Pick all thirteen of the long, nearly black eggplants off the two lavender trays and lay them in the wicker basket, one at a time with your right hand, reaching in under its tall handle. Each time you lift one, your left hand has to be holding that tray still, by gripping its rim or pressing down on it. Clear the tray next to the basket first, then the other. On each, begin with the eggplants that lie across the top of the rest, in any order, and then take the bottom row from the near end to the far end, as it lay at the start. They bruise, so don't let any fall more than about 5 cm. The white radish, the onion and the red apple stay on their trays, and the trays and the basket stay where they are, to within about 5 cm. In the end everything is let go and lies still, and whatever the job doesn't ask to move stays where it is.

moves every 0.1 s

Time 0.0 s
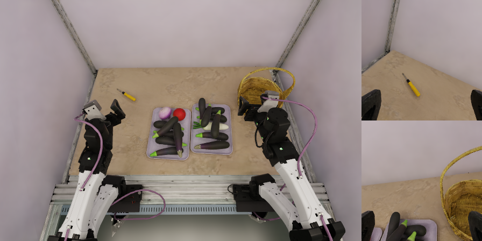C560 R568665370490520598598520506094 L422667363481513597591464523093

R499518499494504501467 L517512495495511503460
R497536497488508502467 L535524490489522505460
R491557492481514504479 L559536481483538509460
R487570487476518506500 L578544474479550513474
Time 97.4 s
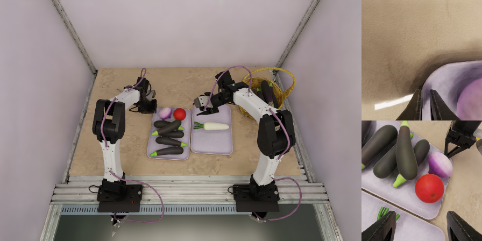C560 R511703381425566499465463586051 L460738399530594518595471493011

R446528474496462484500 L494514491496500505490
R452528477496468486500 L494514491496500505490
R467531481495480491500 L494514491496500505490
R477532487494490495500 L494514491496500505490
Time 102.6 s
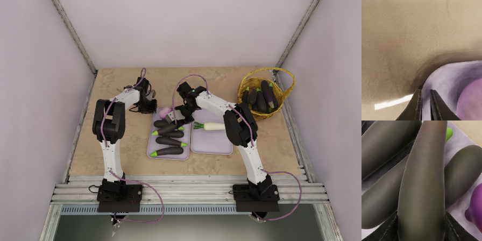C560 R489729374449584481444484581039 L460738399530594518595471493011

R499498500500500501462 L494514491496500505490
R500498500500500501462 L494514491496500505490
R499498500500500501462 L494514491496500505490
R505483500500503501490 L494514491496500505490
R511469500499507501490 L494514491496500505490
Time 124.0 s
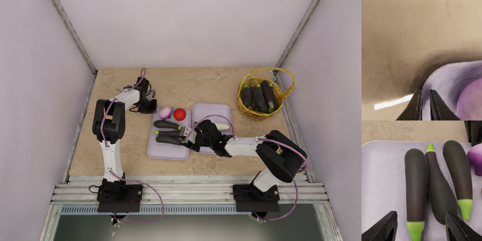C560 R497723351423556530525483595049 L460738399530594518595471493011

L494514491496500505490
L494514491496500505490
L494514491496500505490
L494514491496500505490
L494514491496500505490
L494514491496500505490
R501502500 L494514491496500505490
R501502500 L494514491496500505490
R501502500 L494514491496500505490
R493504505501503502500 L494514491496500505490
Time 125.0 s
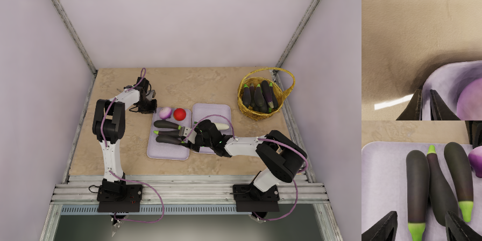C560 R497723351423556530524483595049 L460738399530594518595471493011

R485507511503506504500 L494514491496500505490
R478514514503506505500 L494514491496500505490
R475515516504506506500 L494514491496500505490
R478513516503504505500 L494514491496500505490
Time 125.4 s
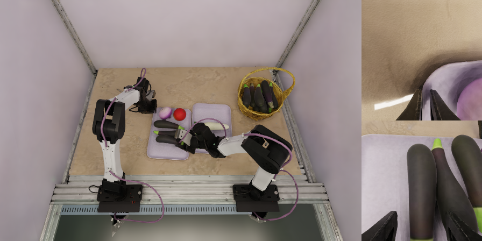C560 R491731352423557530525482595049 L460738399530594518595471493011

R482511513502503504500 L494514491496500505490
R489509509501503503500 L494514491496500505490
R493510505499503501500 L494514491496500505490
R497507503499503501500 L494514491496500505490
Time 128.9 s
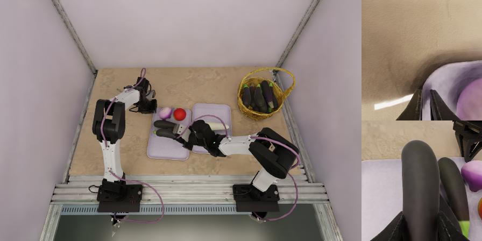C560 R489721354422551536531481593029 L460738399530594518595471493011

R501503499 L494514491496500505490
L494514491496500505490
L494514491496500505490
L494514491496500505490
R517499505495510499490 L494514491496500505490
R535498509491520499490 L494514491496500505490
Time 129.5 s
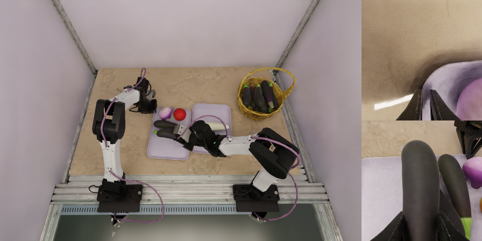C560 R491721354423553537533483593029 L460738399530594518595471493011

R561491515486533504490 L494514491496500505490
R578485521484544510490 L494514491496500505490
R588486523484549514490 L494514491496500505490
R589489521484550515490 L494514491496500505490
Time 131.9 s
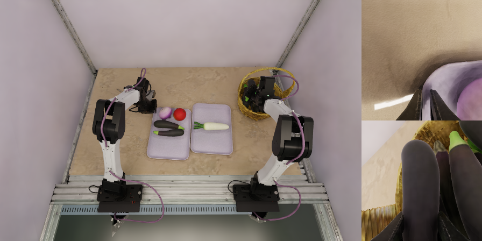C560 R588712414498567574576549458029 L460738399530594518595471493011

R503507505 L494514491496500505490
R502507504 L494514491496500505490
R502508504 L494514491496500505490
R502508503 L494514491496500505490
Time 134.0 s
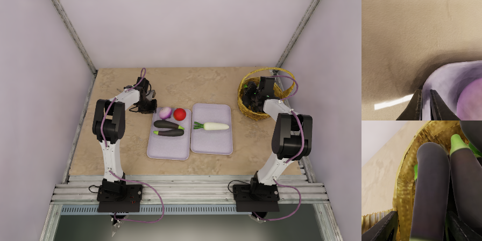C560 R588714415498566575577548459048 L460738399530594518595471493011

R497464473502495499500 L494514491496500505490
R492450467504492497500 L494514491496500505490
R474451457507479491500 L494514491496500505490
R457462448507468486500 L494514491496500505490
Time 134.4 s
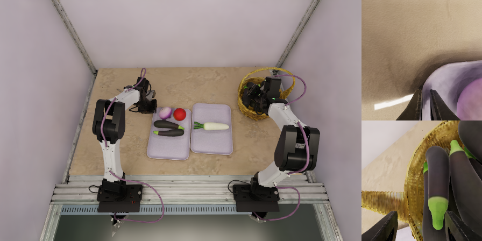C560 R588704408497564577581547464048 L460738399530594518595471493011

R443482441505459483500 L494514491496500505490
R435492443504454482500 L494514491496500505490
R430495452504451481500 L494514491496500505490
R432495458505451481500 L494514491496500505490
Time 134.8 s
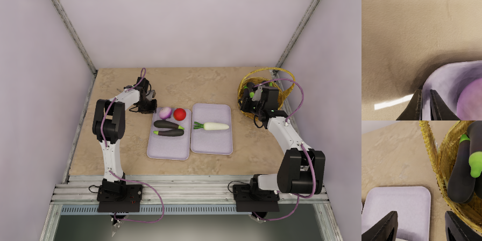C560 R571701390475564573595530506048 L460738399530594518595471493011

R433498467505452481500 L494514491496500505490
R435502472506452482500 L494514491496500505490
R435504474507453482500 L494514491496500505490
R436503477509453483500 L494514491496500505490
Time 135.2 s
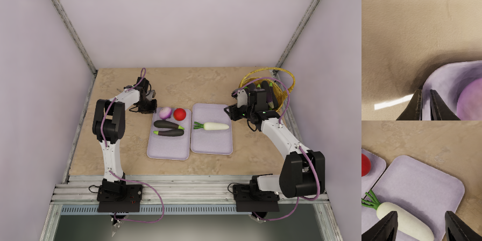C560 R552704382457568559586512549048 L460738399530594518595471493011

R435502480512453484500 L494514491496500505490
R435497483515453485500 L494514491496500505490
R434493486518453487500 L494514491496500505490
R433492487520453489500 L494514491496500505490
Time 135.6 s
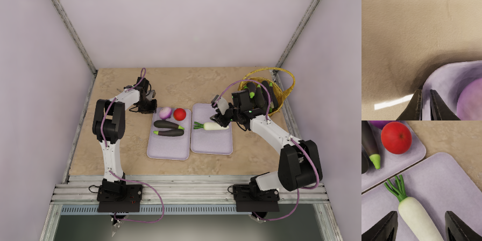C560 R534709376445571543557494582048 L460738399530594518595471493011

R433493486521453491500 L494514491496500505490
R433495485522454492500 L494514491496500505490
R432494484523454495500 L494514491496500505490
R431493485524453497500 L494514491496500505490
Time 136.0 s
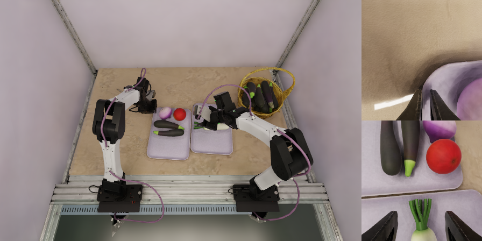C560 R518713371438573529519479596048 L460738399530594518595471493011

R435494488522458501500 L494514491496500505490
R439496490520463503500 L494514491496500505490
R456501492511477503500 L494514491496500505490
R470504493504488502500 L494514491496500505490
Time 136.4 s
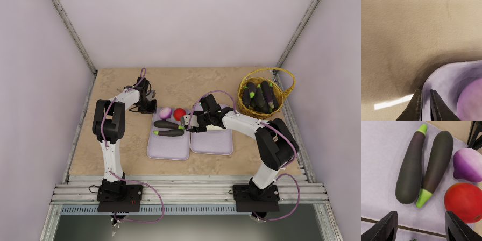C560 R502720367433573514482465592048 L460738399530594518595471493011

R481496497501495503500 L494514491496500505490
R486489500501498504500 L494514491496500505490
R487485501502498505500 L494514491496500505490
R487484501502498505500 L494514491496500505490
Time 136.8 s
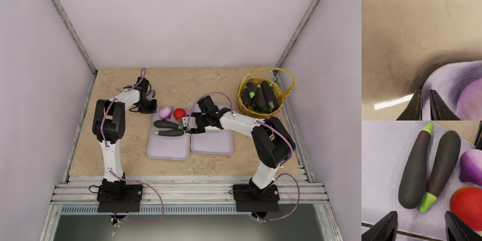C560 R502722367434574513481466592048 L460738399530594518595471493011

R487484500502498505500 L494514491496500505490
R488485499501498504500 L494514491496500505490
R489485499501498504500 L494514491496500505490
R491488500501499503500 L494514491496500505490
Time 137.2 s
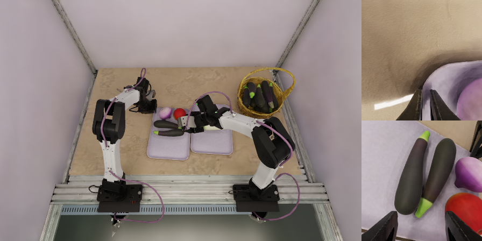C560 R499719367432572513480464591048 L460738399530594518595471493011

R496493499 L494514491496500505490
R499496499 L494514491496500505490
R500497499 L494514491496500505490
R500497500 L494514491496500505490
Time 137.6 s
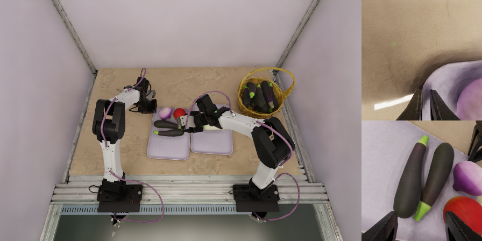C560 R498719367431571513480464591048 L460738399530594518595471493011

R501498500 L494514491496500505490
R501498500 L494514491496500505490
R501498500 L494514491496500505490
R500498500 L494514491496500505490
R500498500 L494514491496500505490
R500498500 L494514491496500505490
R501498500 L494514491496500505490
L494514491496500505490
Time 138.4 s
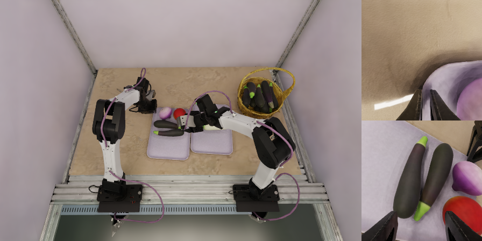C560 R498718367431571513481464591048 L460738399530594518595471493011

L494514491496500505490
L494514491496500505490
L494514491496500505490
L494514491496500505490
R498513501499501499514 L494514491496500505490
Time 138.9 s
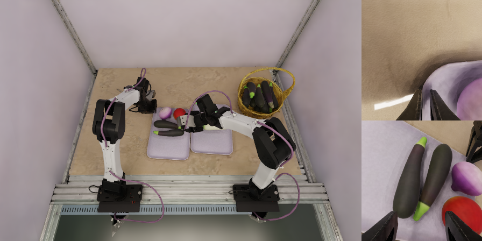C560 R498718367431571514481463591051 L460738399530594518595471493011

R496524502498502499514 L494514491496500505490
R489534506499503500509 L494514491496500505490
R483544508499503500500 L494514491496500505490
R485549505498503498500 L494514491496500505490
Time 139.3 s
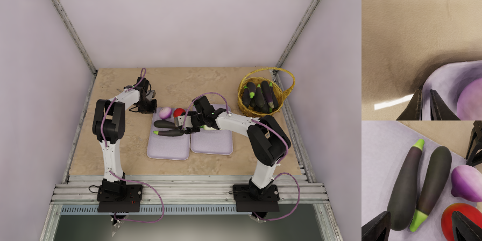C560 R494722368429569514482463591061 L460738399530594518595471493011

R489547502498502497500 L494514491496500505490
R495539499497502496500 L494514491496500505490
R499535497497501496500 L494514491496500505490
R502530497497501496500 L494514491496500505490
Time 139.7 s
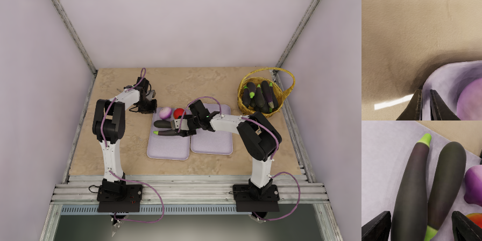C560 R491729368430570513481465592061 L460738399530594518595471493011

R503525497497501496500 L494514491496500505490
R504521498498502496500 L494514491496500505490
R504519498498502497500 L494514491496500505490
R504519498498501497500 L494514491496500505490
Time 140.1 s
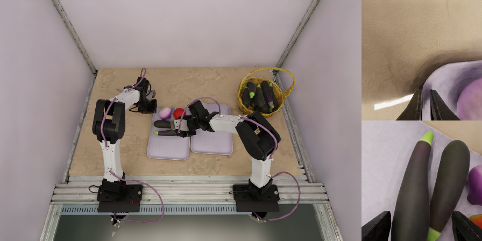C560 R491730368430570512481465592061 L460738399530594518595471493011

R505519498498501497500 L494514491496500505490
R505519498498501497500 L494514491496500505490
R505514497498501497500 L494514491496500505490
R504508498 L494514491496500505490
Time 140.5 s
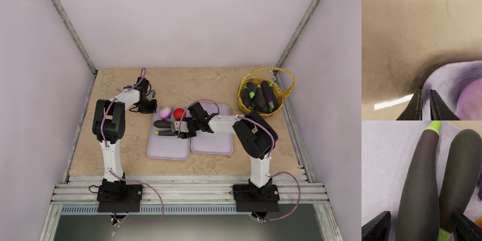C560 R491735368432572512481467593061 L460738399530594518595471493011

R502502500 L494514491496500505490
R502502499 L494514491496500505490
R501501499 L494514491496500505490
R501501499 L494514491496500505490
R501501499 L494514491496500505490
R501501499 L494514491496500505490
R501501499 L494514491496500505490
R501501499 L494514491496500505490
R501501499 L494514491496500505490
R501501499 L494514491496500505490
R501500500500500500460 L494514491496500505490
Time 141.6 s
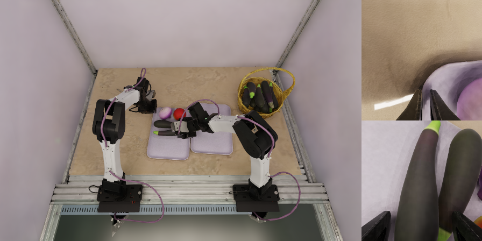C560 R491735368432572512481467592061 L460738399530594518595471493011

R500498500500500500460 L494514491496500505490
R504489496498500499460 L494514491496500505490
R508479494497500499466 L494514491496500505490
R514469489496501500466 L494514491496500505490
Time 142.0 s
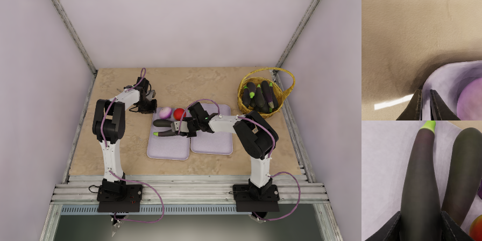C560 R492734367433573511481469593035 L460738399530594518595471493011

R518459487495502501466 L494514491496500505490
R511454495501502505490 L494514491496500505490
R505456504506501508490 L494514491496500505490
R501468507506500508490 L494514491496500505490
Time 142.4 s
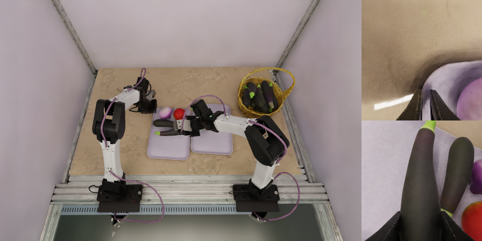C560 R496725364433573511483470594035 L460738399530594518595471493011

R500480506504500506490 L494514491496500505490
R498483505504499506490 L494514491496500505490
R497482505504499506490 L494514491496500505490
R497482505504499506490 L494514491496500505490
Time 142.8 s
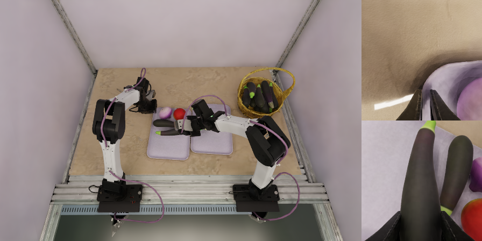C560 R496725364433573512483470594035 L460738399530594518595471493011

R497481506504499506490 L494514491496500505490
R496482505504499506490 L494514491496500505490
R496484505504499505490 L494514491496500505490
R496489503503499504490 L494514491496500505490
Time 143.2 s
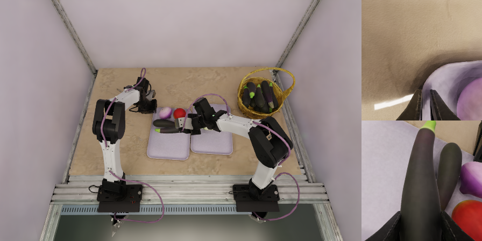C560 R496721365430570513484466593035 L460738399530594518595471493011

R498496501 L494514491496500505490
L494514491496500505490
L494514491496500505490
R501502500 L494514491496500505490
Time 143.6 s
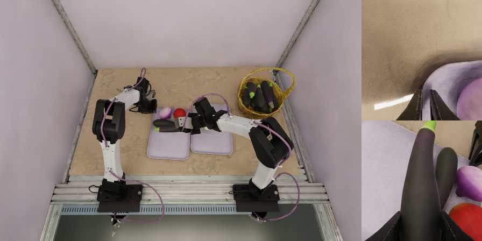C560 R495720366428568514485465592035 L460738399530594518595471493011

R501502500 L494514491496500505490
R501502500 L494514491496500505490
R501502500 L494514491496500505490
R501502499 L494514491496500505490
R500502499 L494514491496500505490
L494514491496500505490
L494514491496500505490
L494514491496500505490
R514497500497506499490 L494514491496500505490
R528493501495512499490 L494514491496500505490
R550486500493519502490 L494514491496500505490
R565479501492525504490 L494514491496500505490
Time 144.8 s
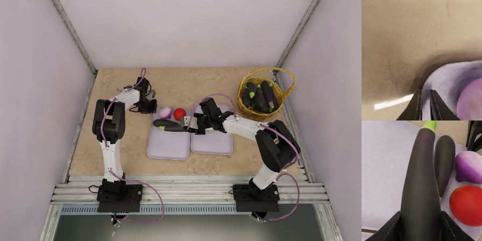C560 R505718365430568519494468595035 L460738399530594518595471493011

R574479499491527505490 L494514491496500505490
R575482498490527506490 L494514491496500505490
R574487495489526506490 L494514491496500505490
R573490493488525507490 L494514491496500505490
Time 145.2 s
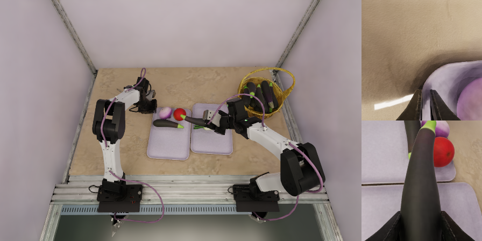C560 R527711367433565535521471593035 L460738399530594518595471493011

R571487495489525508490 L494514491496500505490
R569483498491524509490 L494514491496500505490
R569482502492524509490 L494514491496500505490
R569483504492524510490 L494514491496500505490
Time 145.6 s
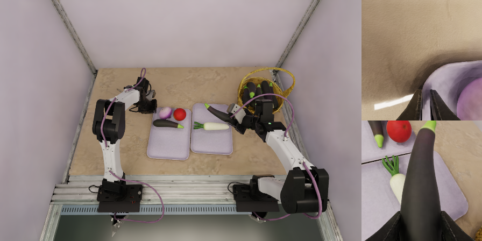C560 R555704369443561555553477581035 L460738399530594518595471493011

R571486510492526510490 L494514491496500505490
R572484518494527511490 L494514491496500505490
R575479530498530509490 L494514491496500505490
R579479539500532508490 L494514491496500505490
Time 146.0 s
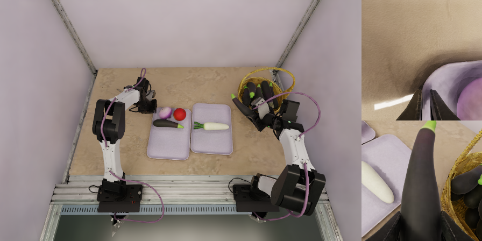C560 R580700374458560568578485561035 L460738399530594518595471493011

R577483550500534508490 L494514491496500505490
R578483561501536507490 L494514491496500505490
R570488569500535505490 L494514491496500505490
R564492571500533505490 L494514491496500505490
